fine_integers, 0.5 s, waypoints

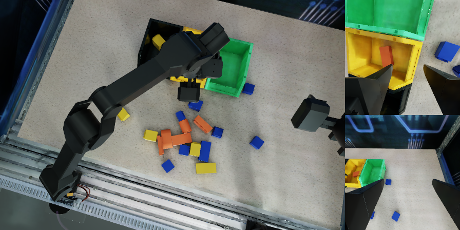R 352 -302 289, 75 3 -66, 2 -100 -2, 86. L 424 9 99, 26 -9 -96, -95 -17 -24, 56. Camera 150 0 750, 19 5 -98, 26 -97 0
35179,-30172,28858,-28376,-205,-12854,8600,42444,891,9938,-22904,19554,-3923,5572

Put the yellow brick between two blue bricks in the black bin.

35157,-30179,28874,-28377,-212,-12865,8600,19980,-6374,4951,-23079,21404,104,5620
